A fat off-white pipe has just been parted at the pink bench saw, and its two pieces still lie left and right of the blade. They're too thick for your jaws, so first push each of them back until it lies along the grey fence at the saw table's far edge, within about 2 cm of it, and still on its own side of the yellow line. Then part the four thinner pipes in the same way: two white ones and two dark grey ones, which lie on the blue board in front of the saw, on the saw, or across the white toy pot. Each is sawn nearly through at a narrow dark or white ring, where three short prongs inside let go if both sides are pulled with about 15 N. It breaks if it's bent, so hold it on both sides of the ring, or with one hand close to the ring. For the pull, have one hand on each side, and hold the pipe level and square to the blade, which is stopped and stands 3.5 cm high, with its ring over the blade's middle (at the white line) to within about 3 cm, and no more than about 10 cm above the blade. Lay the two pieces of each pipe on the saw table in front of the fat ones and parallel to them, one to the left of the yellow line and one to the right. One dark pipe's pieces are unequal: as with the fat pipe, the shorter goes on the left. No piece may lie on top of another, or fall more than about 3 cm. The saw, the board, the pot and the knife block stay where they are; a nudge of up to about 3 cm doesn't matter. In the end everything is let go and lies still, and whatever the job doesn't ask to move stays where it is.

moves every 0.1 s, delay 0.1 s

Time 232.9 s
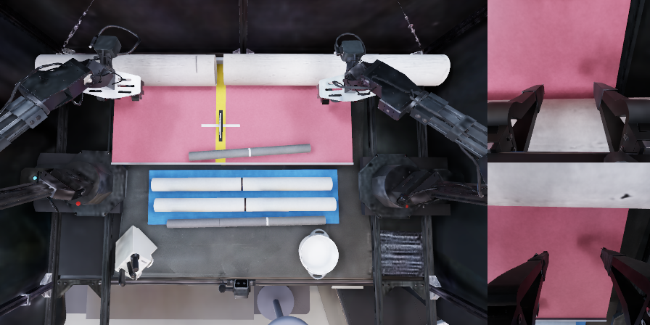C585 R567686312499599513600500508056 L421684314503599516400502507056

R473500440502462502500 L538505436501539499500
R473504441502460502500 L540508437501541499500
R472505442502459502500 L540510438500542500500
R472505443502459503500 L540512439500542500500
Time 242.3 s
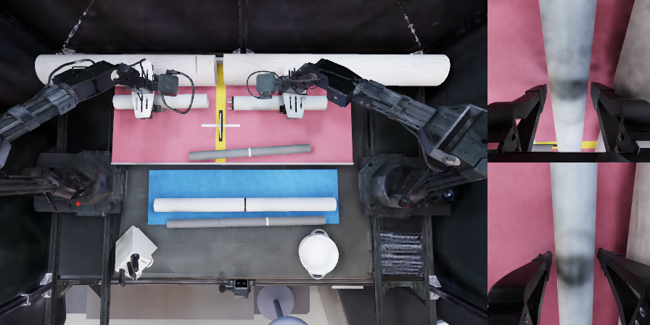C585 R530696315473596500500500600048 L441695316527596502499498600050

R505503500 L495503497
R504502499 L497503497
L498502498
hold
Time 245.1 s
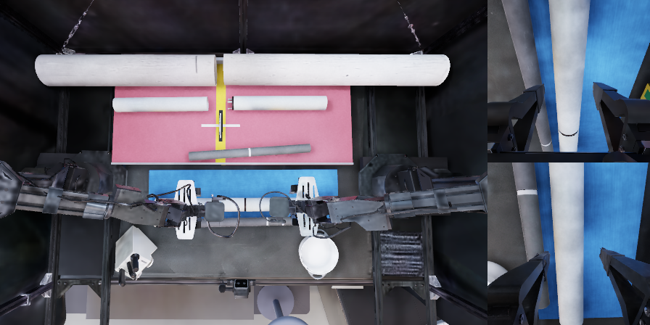C585 R538697238474597500500500600054 L469698236526597499499501600055

R500506497
R501504497
R500501498
hold
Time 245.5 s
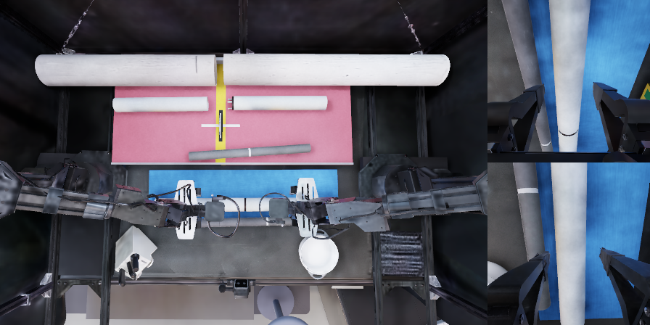C585 R538699238475597500499500600054 L469698236526597500498501600055

hold
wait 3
R502515500 L498515500
R504530499500500498500 L496529500501500501500
R504536500 L496536500
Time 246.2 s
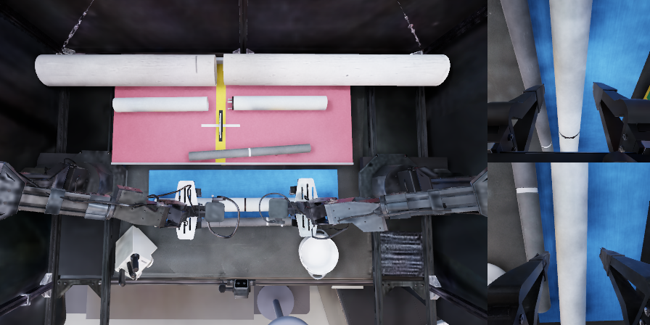C585 R538702238476597500500500600054 L469701236526597500498501600055

R503536500 L497536500
R501522500500500500490 L499521500500500500489
R501510501500500501490 L499509500500500500489
R501502500500500500494 L499502500500501500494
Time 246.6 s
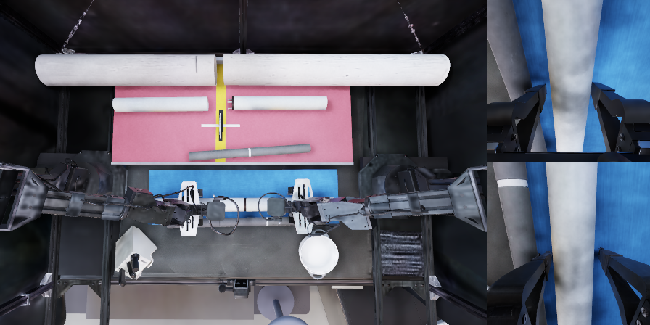C585 R539712237477597500500500600048 L469711236525597500499500600048

L498501501
hold
hold
R498497500500500501460 L502497500500500499460
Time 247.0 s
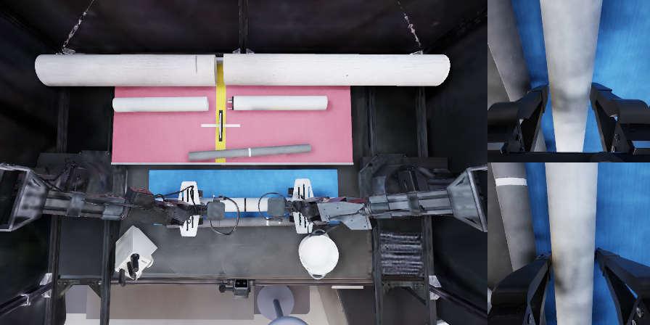C585 R539712237477597500500500600045 L469711236525597500499500600045

R496494501500500502460 L505494500499500498460
R493479504500500503462 L506478503499500498460
R490463507500500504462 L506463507499499497460
R487445517500500503462 L504445516500499497460
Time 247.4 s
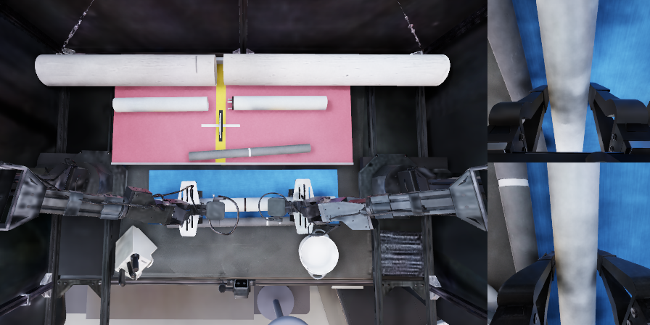C585 R539710238477597500500500600038 L468709236525597500499500600042

R485434527 L501435526500500497490
R480435543500500504490 L496436543500500497490
R477443555500500504490 L492443554500499496490
R475458565500500503490 L489457564500499497490
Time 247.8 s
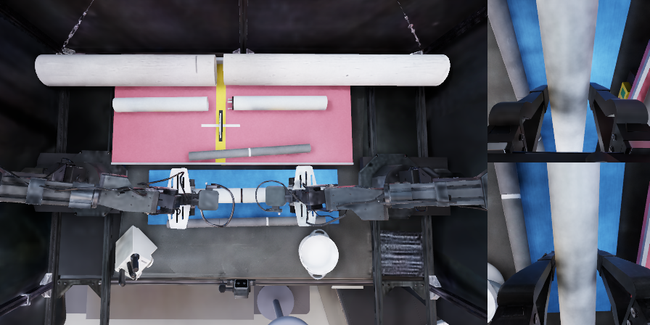C585 R536692248477597500500500600038 L465691247525597500499500600042

R474469568 L487466568500500497490
R472481571 L487477572500500497490
R472488572 L487484573500499496490
R472490571 L487489572500499497490
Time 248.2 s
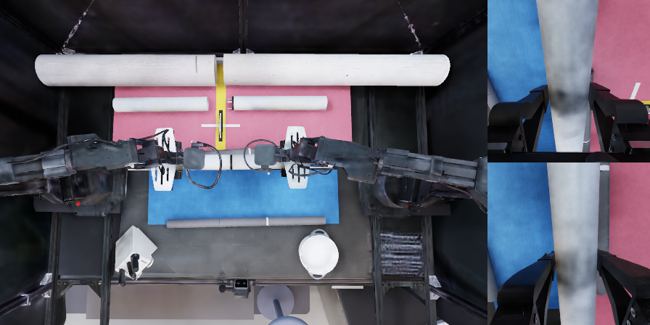C585 R528684272477597500500500600038 L457683271524597500500500600042

R473491570 L487492572
R478492557 L490493559
R482491545 L492494547
R489492524 L498494527
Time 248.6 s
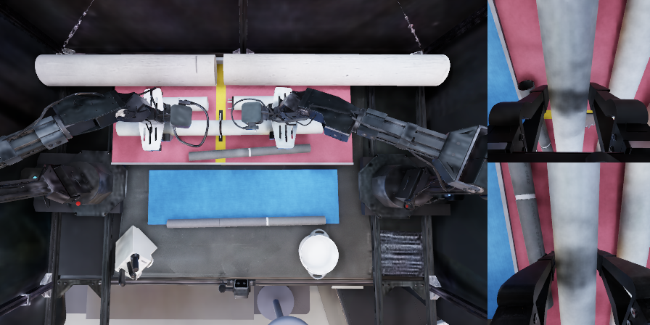C585 R521684294477597500500500600038 L450682293525597500500500600042

R493492511 L503493514
R495492503 L505493507
R496492502 L505493506
R495491502 L506493505
